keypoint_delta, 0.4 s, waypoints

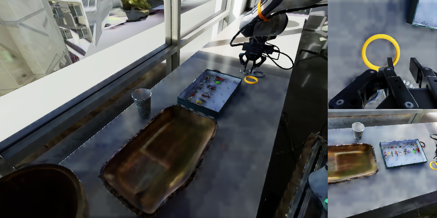R 460 508 900, 0 100 0, -90 0 44, 31. Camera 574, -3 66 75, 100 4 0

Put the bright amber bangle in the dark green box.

R499551499502500500503501502
